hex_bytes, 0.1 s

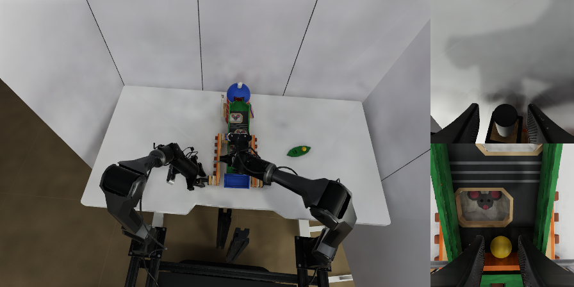R 95 878 435, 4 87 50, 100 -2 -4, 29. L -48 974 381, 48 87 -12, 5 11 99, 40. Camera 993, 1 87 49, 100 -1 0

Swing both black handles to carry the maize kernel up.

800800800800800800B4F8038038077FD80380CFFF
